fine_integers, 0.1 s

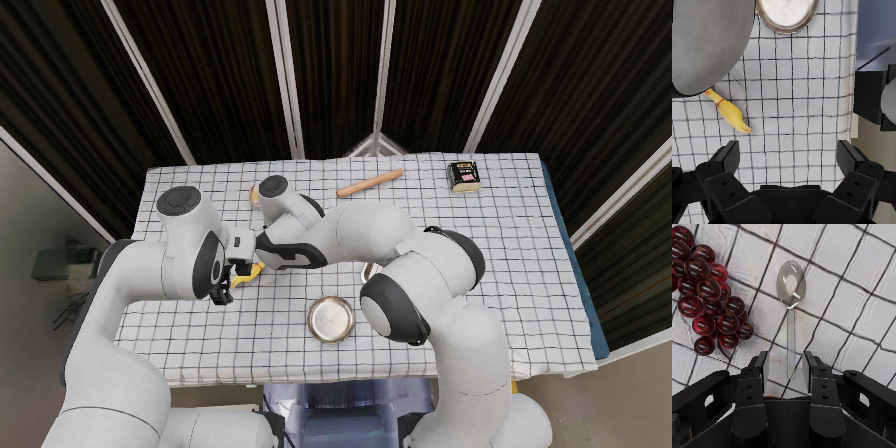R 511 152 56, -1 0 -100, -91 -42 1, 31. L 323 246 287, -4 -1 -100, -100 1 4, 85. Camera 3 -6 1152, 47 2 -88, 0 -100 -2
51120,15164,5647,26410,-16886,-118,3093,32293,24616,28694,21836,-22039,-277,8493

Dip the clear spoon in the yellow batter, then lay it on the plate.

50807,15124,5499,26468,-16817,-94,3081,32292,24617,28693,21836,-22039,-278,8493
